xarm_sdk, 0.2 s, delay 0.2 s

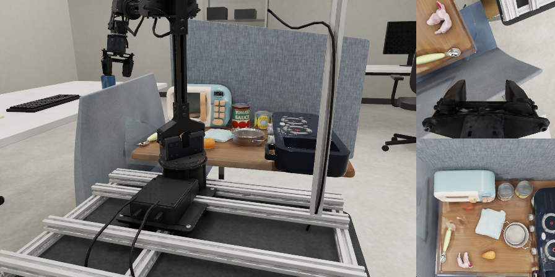R 151 242 226, -12 11 -99, -94 31 14, 53. Camera -559 -235 293, 91 29 -30, 30 -95 -1
arm.set_servo_cartesian([151.2, 241.6, 226.2, 171.6, 4.0, -108.8])
arm.set_gripper_position(850)

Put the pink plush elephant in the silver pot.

arm.set_servo_cartesian([186.6, 204.1, 204.1, 170.5, 2.6, -116.5])
